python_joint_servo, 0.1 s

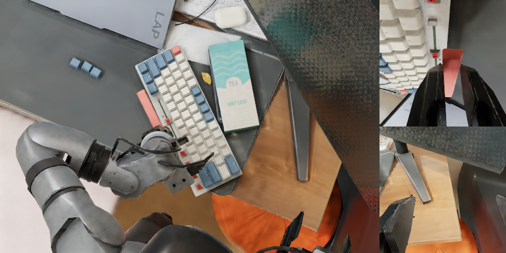R joints 28 -8 7 -47 8 24 4, 234 -141 107, 95 15 -29, 15 -99 -2, 80. L joints -36 69 -69 -45 73 53 -91, 214 196 53, 36 28 -89, -86 46 -20, 16. Camera 85 35 978, 18 13 -97, 58 -81 0
right.servo_j([0.493, -0.136, 0.116, -0.820, 0.138, 0.417, 0.072])
right.gripper.move(0.080)
left.servo_j([-0.634, 1.200, -1.200, -0.781, 1.279, 0.932, -1.587])
left.gripper.move(0.016)

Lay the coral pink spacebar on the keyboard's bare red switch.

left.servo_j([-0.678, 1.187, -1.283, -0.803, 1.338, 0.966, -1.602])
left.gripper.move(0.000)
